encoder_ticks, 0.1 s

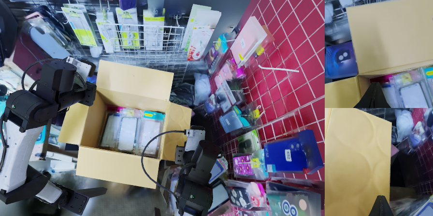R joints -2 80 89 -55 -12 -14, 372 -204 319, 67 20 -71, 29 -96 1, 0. L joints -10 105 139 -80 -8 -7, 421 178 401, 69 2 -72, 1 -100 -1, 0. Camera 205 -137 963, 37 9 -92, 34 -94 4
2028,2961,3057,1418,1906,1892,0,1935,3243,3624,1132,1959,1963,0

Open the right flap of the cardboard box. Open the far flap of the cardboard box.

2036,2946,3009,1462,1881,1870,0,1915,3306,3691,1170,1928,1939,0
